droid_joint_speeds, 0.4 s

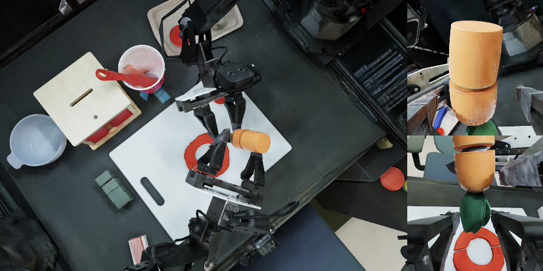R joints -18 14 31 74 72 -151, -83 -75 133, -86 30 -41, 20 94 28, 36. L joints -31 33 11 -65 -75 70, -110 -82 180, 49 -87 8, -74 -46 -49, 62. Camera -110 11 693, 10 -9 -99, -63 -78 0

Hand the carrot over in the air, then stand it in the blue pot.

[0.00, 0.00, 0.00, 0.00, 0.00, 0.00, 1.00, 0.00, 0.00, 0.00, 0.00, 0.00, 0.00, 0.67]
